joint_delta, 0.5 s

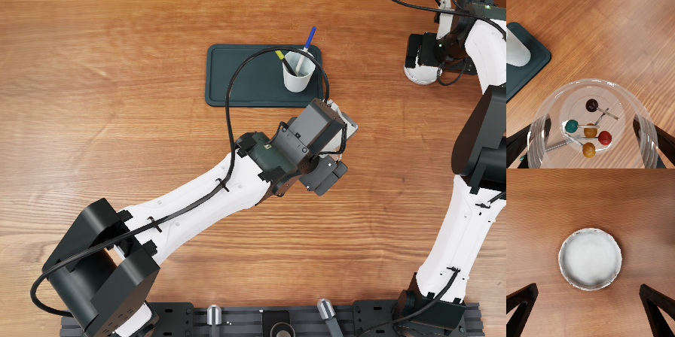R joints -12 135 113 -48 -1 -3, 525 -359 66, 32 -5 -95, -15 -99 0, 93. L joints -49 99 69 -26 -1 0, 287 -86 142, 38 -43 -82, -76 -65 -1, 82. Camera 8 36 881, 32 0 -95, -1 -100 0

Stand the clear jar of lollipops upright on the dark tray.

R499541506542491486501 L625586560545530525459
